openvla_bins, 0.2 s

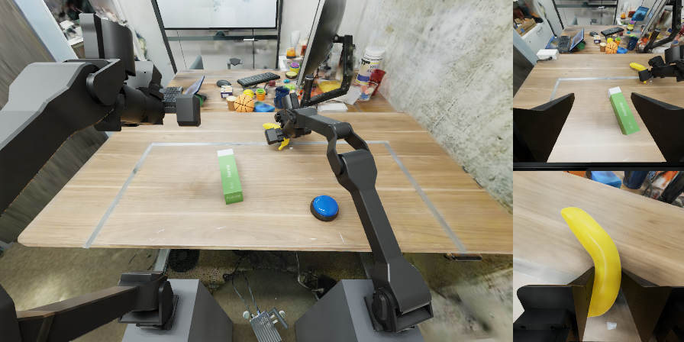R 123 -153 864, -9 7 99, 96 -27 11, 30. L -207 -132 469, 4 -15 99, 100 1 -4, 86. Camera 545, -1 -69 -73

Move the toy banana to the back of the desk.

128 128 128 128 128 128 207 128 128 128 128 128 128 255
